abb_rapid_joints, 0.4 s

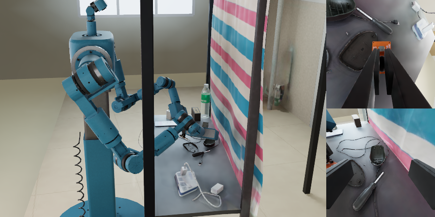R joints 121 -91 63 85 47 -60 145, 541 -98 122, 41 78 -47, 88 -47 -1, 72. L joints -102 -98 128 -106 -28 82 -12, 454 34 88, 15 -71 -69, -59 -63 51, 6. Camera 87 -1768 890, 13 93 -34, 99 -14 0
T_ROB_R: MoveAbsJ [121.0,-91.0,63.5,85.5,47.3,-60.3,145.3], vmax, fine, tool0;
T_ROB_R: g_MoveTo 72.0;
T_ROB_L: MoveAbsJ [-101.9,-98.0,128.2,-106.1,-28.2,81.9,-12.4], vmax, fine, tool0;
T_ROB_L: g_MoveTo 5.9;

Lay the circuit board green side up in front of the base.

T_ROB_L: MoveAbsJ [-96.9,-105.5,122.6,-109.1,-24.6,88.2,-50.2], vmax, fine, tool0;
T_ROB_L: g_MoveTo 2.9;
